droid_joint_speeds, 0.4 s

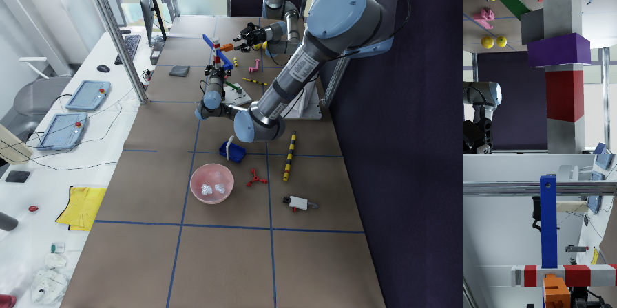R joints 5 -70 108 1 36 96, 389 -79 351, 84 55 0, 0 0 -100, 44. L joints -39 -138 -52 -223 -117 -209, 475 -4 286, -5 -100 0, 100 -5 -1, 57. Camera 360 1117 1016, 3 -58 -82, -100 -4 -2

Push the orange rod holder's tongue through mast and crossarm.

[0.00, 0.00, -0.01, 0.03, 0.00, -0.01, 0.49, 0.00, 0.00, 0.00, 0.00, 0.00, 0.00, 0.35]
